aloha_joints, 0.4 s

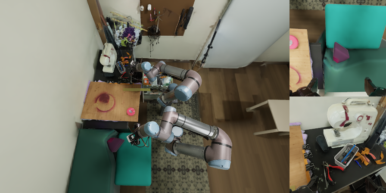R joints 48 -108 137 -162 -86 -197, 444 -407 249, 54 -39 -75, -44 -89 15, 87. L joints 73 -125 112 -101 -80 -15, 374 281 404, 44 4 -90, -3 100 3, 87. Camera 284 394 1450, 1 -38 -93, -100 -2 0
[1.275, -2.185, 1.963, -1.767, -1.404, -0.270, 1.00, 0.836, -1.878, 2.398, -2.821, -1.503, -3.436, 1.00]

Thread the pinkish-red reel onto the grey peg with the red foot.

[1.275, -2.185, 1.963, -1.767, -1.404, -0.270, 1.00, 0.900, -2.003, 2.514, -2.732, -1.480, -3.432, 1.00]
